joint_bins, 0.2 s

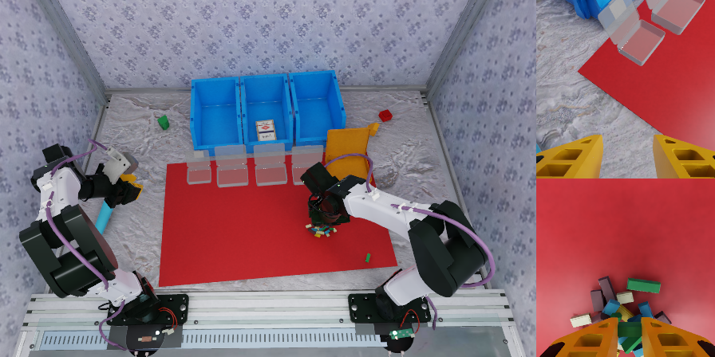R joints 36 85 48 -41 6 32, 234 -154 39, 22 3 -97, 8 -100 -1, 14. L joints 30 85 59 -54 44 76, 297 352 130, 46 -53 -71, -75 -66 1, 33. Camera -169 -5 950, 50 0 -86, -1 -100 -1

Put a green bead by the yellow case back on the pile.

128 129 126 131 128 128 27 128 128 128 128 128 128 89
